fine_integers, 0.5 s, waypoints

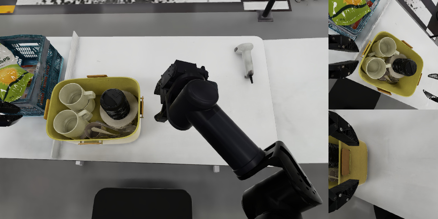R 418 -142 136, 0 42 -91, -100 -1 0, 81. L 361 295 242, 24 -44 -87, -88 -47 0, 21. Camera 141 -202 845, 35 5 -94, -1 -100 -5
41785,-14170,13610,-19889,19725,4323,8107,36127,29507,24181,24042,-14398,6452,2069

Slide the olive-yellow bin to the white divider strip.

done
